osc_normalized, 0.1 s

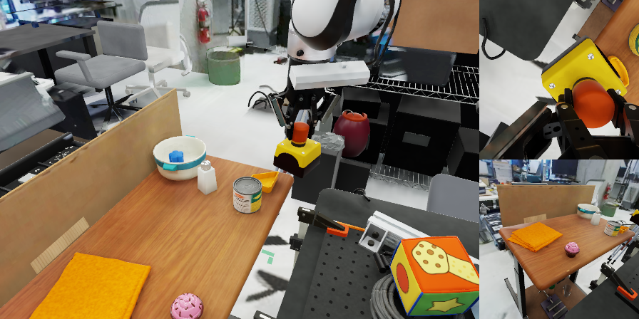R 413 -218 153, 2 -1 -100, 82 58 1, 39. Camera 254 422 507, 36 -76 -55, -90 -43 0

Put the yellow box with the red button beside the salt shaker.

[0.074, 0.005, 0.002, -0.001, 0.003, 0.030, 1.00]
